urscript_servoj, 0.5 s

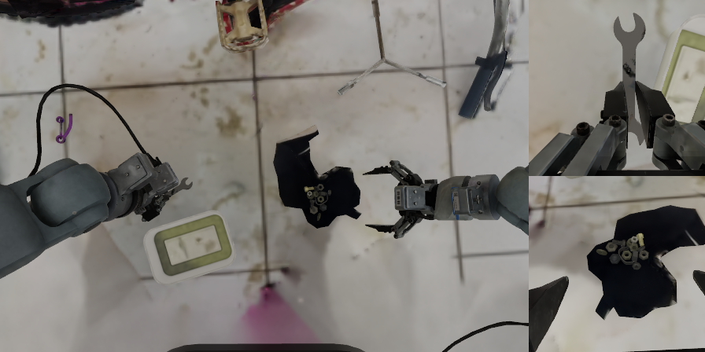R joints -14 34 -69 72 33 22 -41, 349 -197 118, -2 71 -71, 100 3 0, 100. L joints -12 -40 95 -94 -70 34 8, 361 199 120, 0 -22 -97, -84 -53 12, 10. Camera 369 14 1001, 3 -1 -100, -1 -100 1
servoj([-0.2505, 0.5989, -1.2125, 1.2514, 0.5710, 0.3785, -0.7123]) # right
rq_move(3) # right
servoj([-0.2115, -0.7053, 1.6594, -1.6322, -1.2209, 0.5933, 0.1363]) # left
rq_move(229) # left

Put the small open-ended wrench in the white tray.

rq_move(1) # right
servoj([-0.1109, -0.7497, 1.7831, -1.7495, -1.0410, 0.4974, 0.0946]) # left
rq_move(255) # left
